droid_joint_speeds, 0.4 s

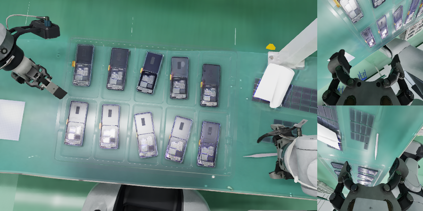R joints 28 -15 -42 -131 139 40 -62, 291 -288 79, 13 -6 -99, -96 -27 -11, 119. L joints -21 -22 28 -94 -31 -5 -78, 340 301 151, -24 -38 -89, -30 -85 44, 119. Camera 234 11 847, 15 3 -99, 17 -98 0

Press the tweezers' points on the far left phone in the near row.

done
